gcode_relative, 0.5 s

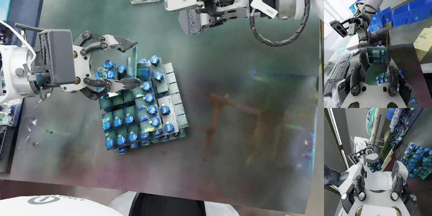R 424 -127 394, -6 99 -11, 30 -9 -95, 83. L 342 -61 383, 15 -97 -21, -92 -6 -40, 48. Camera 146 -200 843, 25 18 -95, 5 -98 -17

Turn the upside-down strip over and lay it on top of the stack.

T1 G91 G1 X0.0 Y0.0 Z0.0 A0.0 B0.0 C0.0 S82.4
T2 G91 G1 X27.4 Y0.8 Z15.0 A-12.7 B1.2 C3.1 S4.3
